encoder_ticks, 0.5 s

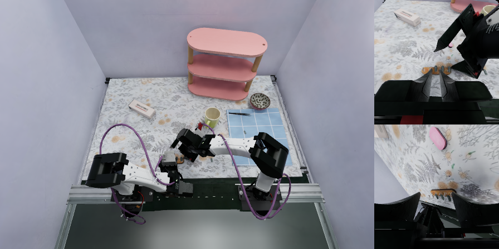R joints 62 100 61 -16 9 91, 197 83 58, 41 42 -81, -40 -72 -57, 88. L joints -93 85 39 -59 -72 -107, 142 119 81, 96 3 -29, 4 -100 2, 19. Camera -177 29 949, 51 1 -86, 0 -100 -1
2755,3187,2737,1869,2152,3084,88,992,3013,2491,1373,1228,829,19

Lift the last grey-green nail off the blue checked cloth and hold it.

2755,3187,2736,1868,2152,3084,88,987,3017,2495,1362,1228,824,20
